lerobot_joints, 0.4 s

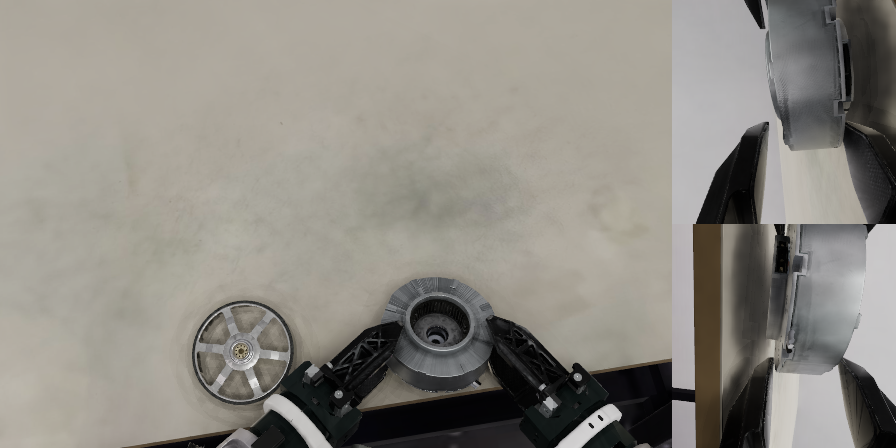R joints 18 -32 7 -11 -67 -22 -9, 261 -122 36, 86 49 -13, 12 6 99, 40. L joints -15 35 -53 -7 60 1 7, 266 -34 38, 62 -78 -13, -9 10 -99, 40. Camera 70 30 692, 43 -5 -90, -11 -99 0
{"right_j1.pos": 17.7, "right_j2.pos": -31.6, "right_j3.pos": 7.1, "right_j4.pos": -10.8, "right_j5.pos": -67.4, "right_j6.pos": -21.9, "right_j7.pos": -8.8, "right_grip.pos": 48, "left_j1.pos": -15.0, "left_j2.pos": 34.8, "left_j3.pos": -53.0, "left_j4.pos": -6.5, "left_j5.pos": 59.9, "left_j6.pos": 0.7, "left_j7.pos": 7.0, "left_grip.pos": 49}

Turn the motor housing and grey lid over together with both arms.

{"right_j1.pos": 17.0, "right_j2.pos": -31.8, "right_j3.pos": 7.6, "right_j4.pos": -15.1, "right_j5.pos": -65.4, "right_j6.pos": -19.4, "right_j7.pos": 3.1, "right_grip.pos": 44, "left_j1.pos": -16.5, "left_j2.pos": 35.2, "left_j3.pos": -53.3, "left_j4.pos": -11.0, "left_j5.pos": 59.0, "left_j6.pos": 3.3, "left_j7.pos": -5.1, "left_grip.pos": 44}
